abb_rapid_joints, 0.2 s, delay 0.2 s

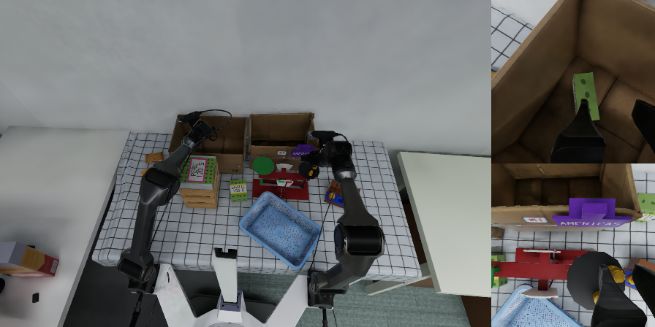R joints 6 92 -81 0 58 -1, 399 -272 215, 43 3 -90, 7 -100 0, 29. L joints -18 132 -117 30 57 -63, 558 209 106, 49 28 -82, 52 -85 2, 50. Camera -155 -40 1026, 54 3 -84, 7 -100 2
T_ROB_R: MoveAbsJ [5.6,91.6,-81.3,0.4,57.7,-0.6], vmax, fine, tool0;
T_ROB_R: g_MoveTo 28.5;
T_ROB_L: MoveAbsJ [-17.9,131.9,-116.6,30.3,57.1,-62.9], vmax, fine, tool0;
T_ROB_L: g_MoveTo 50.0;

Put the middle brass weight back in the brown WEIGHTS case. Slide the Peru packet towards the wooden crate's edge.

T_ROB_R: MoveAbsJ [5.6,92.3,-80.8,0.3,57.5,-0.6], vmax, fine, tool0;
T_ROB_R: g_MoveTo 28.0;
T_ROB_L: MoveAbsJ [-19.3,119.2,-113.2,13.9,52.6,-35.5], vmax, fine, tool0;
T_ROB_L: g_MoveTo 51.5;
